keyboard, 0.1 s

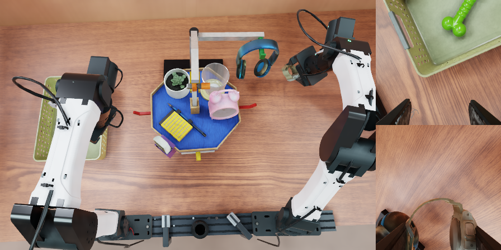R 334 776 443, -24 91 34, 52 41 -75, 52. L -262 684 218, -37 93 -1, 41 17 89, 49. Camera 895, -1 95 32, 100 1 0

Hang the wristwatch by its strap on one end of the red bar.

R> a4 r3 s7 k2 e1 j1 x40 L> a7 f2 s6 q2
